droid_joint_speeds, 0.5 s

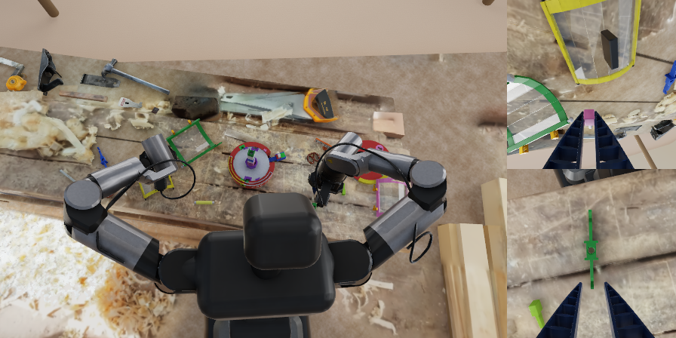R joints -91 -79 103 -114 74 -63 -21, 266 -237 60, -24 9 -97, 36 93 0, 28. L joints -93 83 -103 -114 -114 -63 20, 421 366 103, 31 28 -91, -16 96 24, 11. Camera -14 33 1271, 30 -2 -95, -5 -100 1

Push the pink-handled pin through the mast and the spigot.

[0.00, 0.00, 0.00, 0.00, 0.00, 0.00, 0.00, 0.73, -0.11, 0.00, -0.03, -0.22, -0.14, -0.13, -0.12, 1.00]
